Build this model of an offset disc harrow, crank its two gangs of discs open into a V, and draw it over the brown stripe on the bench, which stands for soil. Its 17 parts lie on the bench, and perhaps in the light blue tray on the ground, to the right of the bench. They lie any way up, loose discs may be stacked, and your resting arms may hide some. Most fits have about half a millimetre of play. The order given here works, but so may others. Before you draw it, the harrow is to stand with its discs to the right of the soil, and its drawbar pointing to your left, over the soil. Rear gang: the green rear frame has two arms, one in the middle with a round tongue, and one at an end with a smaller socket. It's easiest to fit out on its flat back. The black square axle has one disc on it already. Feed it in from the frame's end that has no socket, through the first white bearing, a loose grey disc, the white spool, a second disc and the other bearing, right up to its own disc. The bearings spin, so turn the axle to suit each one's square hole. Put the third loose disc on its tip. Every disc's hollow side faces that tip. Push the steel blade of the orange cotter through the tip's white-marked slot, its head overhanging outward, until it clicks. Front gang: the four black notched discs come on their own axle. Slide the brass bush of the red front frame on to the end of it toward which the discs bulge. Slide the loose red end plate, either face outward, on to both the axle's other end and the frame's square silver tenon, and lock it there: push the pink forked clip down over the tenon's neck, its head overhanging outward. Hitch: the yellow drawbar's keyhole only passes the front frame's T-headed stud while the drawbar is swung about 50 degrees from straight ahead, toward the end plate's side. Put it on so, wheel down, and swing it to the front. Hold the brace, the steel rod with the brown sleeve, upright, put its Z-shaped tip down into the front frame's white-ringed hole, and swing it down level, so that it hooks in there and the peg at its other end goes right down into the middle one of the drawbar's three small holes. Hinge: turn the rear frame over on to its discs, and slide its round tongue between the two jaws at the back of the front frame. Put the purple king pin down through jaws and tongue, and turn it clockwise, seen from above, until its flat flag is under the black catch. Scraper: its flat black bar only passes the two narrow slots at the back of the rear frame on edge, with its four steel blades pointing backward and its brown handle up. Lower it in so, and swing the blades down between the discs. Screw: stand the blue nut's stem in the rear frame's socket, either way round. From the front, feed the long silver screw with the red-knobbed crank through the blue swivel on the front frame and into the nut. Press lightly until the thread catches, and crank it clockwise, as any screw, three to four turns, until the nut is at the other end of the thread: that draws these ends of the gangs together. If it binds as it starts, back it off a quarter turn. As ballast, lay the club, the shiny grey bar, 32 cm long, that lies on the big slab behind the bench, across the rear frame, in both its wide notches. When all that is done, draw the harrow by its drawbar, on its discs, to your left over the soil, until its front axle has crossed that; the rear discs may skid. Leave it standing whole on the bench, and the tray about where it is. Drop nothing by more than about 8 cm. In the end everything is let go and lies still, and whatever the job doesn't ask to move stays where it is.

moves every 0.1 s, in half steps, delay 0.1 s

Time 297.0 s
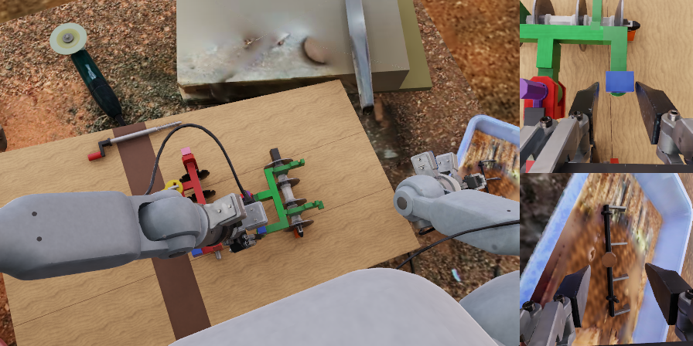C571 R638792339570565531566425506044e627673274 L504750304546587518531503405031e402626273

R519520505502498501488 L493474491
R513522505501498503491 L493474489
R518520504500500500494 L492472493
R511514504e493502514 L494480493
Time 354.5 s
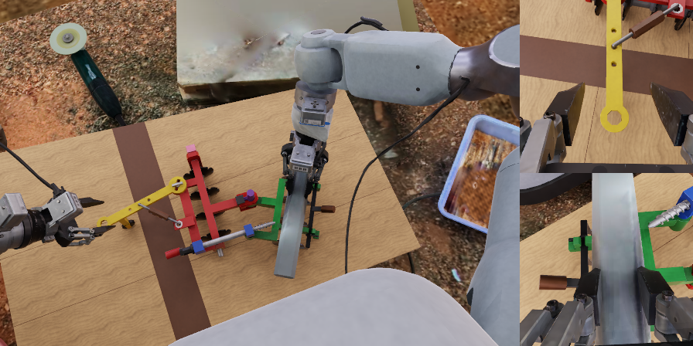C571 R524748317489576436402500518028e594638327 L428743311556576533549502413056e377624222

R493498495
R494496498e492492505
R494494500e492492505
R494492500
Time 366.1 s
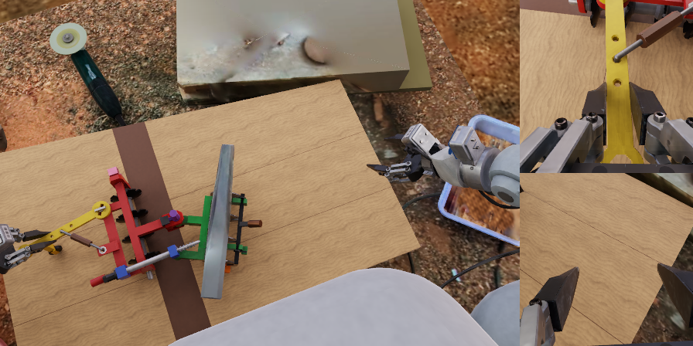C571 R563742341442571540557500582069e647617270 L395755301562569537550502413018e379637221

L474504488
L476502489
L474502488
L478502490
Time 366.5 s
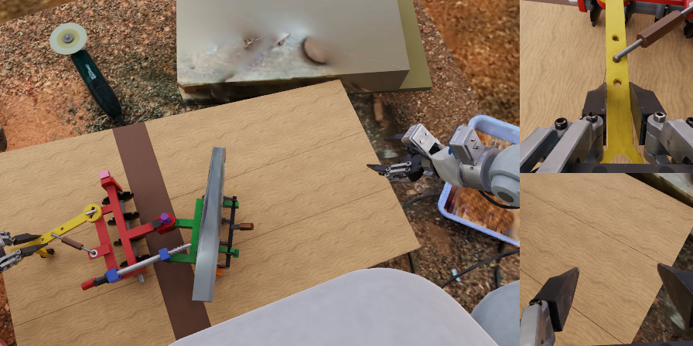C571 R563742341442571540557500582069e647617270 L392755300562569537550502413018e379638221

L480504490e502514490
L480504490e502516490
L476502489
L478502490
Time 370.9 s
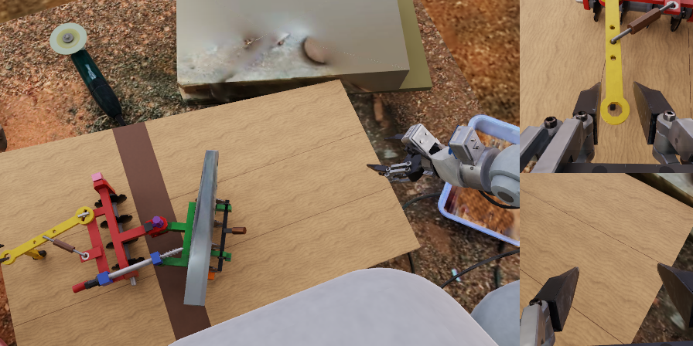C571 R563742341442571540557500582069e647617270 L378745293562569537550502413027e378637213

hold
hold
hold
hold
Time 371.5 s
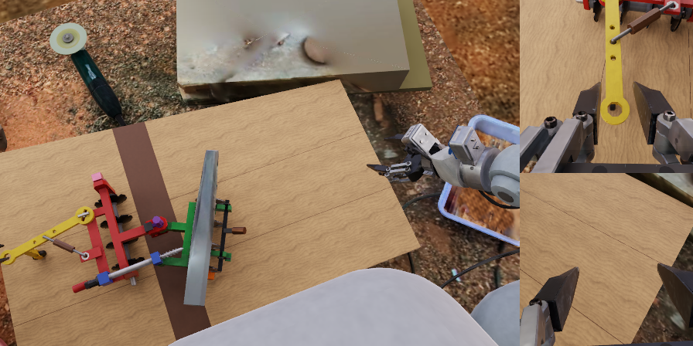C571 R563742341442571540557500582069e647617270 L378745293562569537550502413027e378637213

done
